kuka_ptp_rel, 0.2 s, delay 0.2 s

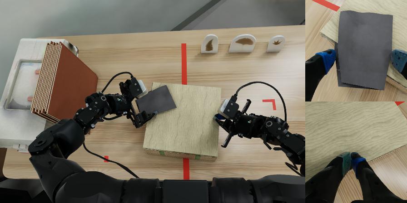R joints 19 51 -59 81 33 23 -2, 277 -106 96, 41 65 -64, 85 -52 1, 0. L joints -42 -43 75 61 -40 -37 -1, 334 107 99, 30 -69 -66, -90 -43 3, 83. Camera 1 5 928, 37 10 -92, 2 -99 -11

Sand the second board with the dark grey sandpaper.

R: PTP_REL {A1 -0.04, A2 -0.07, A3 -0.01, A4 -0.16, A5 -0.35, A6 -0.11, A7 0.44}
L: PTP_REL {A1 1.92, A2 -2.71, A3 0.15, A4 3.66, A5 0.38, A6 1.16, A7 -0.65}
L: GRIP(49.7)
